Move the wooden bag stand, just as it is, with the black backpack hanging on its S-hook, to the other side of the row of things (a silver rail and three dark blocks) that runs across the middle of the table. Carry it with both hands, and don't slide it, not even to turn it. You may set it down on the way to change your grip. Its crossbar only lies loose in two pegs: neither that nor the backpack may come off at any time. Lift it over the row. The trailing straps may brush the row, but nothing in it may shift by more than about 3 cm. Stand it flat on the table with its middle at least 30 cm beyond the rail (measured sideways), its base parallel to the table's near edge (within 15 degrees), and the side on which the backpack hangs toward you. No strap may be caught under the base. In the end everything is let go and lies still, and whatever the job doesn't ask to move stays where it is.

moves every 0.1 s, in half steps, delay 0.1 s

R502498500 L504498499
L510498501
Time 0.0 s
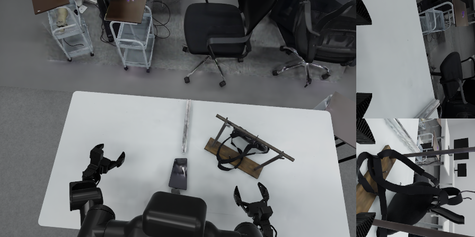C568 R592810291484529594599501516106e579739169 L427808334527560575594502465105e429761204

R510494499504494501494 L533492501502502500494e476488489
R516490498506490501494e542492510 L555486500504504497494e472484486
R528486500506488499486e551492515 L582482496506510497486
R526484498506484501488 L601478497508510497488
R532482499506484501480 L611472500507508495481
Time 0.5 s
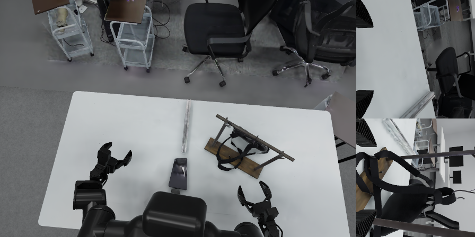C568 R596807291475524594597502525094e587738172 L442804335531557576592502461094e426759202

R537480503508484499485 L615468499507508495486e484494498
R537478507508484499480 L615468501509510495480e470494504
R537478507506486501486 L615472497509512495485
R538476509504486501483 L617470499509510493483
R535478507504484501489 L617464501509510493488e497510523
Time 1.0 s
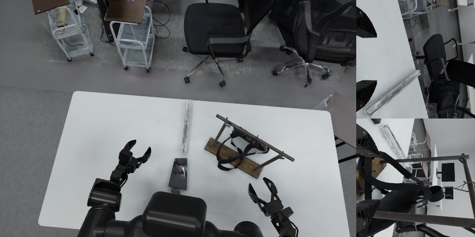C568 R604801292461519590592502539068e595739178 L470797335538549578589502455068e426760204

R536478509506484501490 L615464501509510493490e490512532
R538478511506486499494 L615466501509510495494
R538476513504486499500 L617466501509510495500
R538476513504484501500 L617468501509510493500
R536478513504484501500 L615470501507508493500e511520549
